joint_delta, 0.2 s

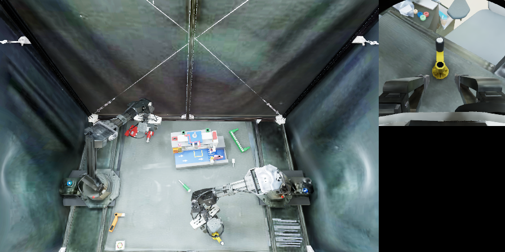R joints 10 27 5 41 81 -130, -203 -114 66, -58 -39 -72, -57 82 1, 39. L joints 58 28 -3 -6 79 158, 341 230 45, -27 5 -96, -17 -99 -1, 61. Camera -204 28 1219, 43 -3 -90, -1 -100 3

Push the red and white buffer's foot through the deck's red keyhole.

R507506509504498499501 L499497500501500498501
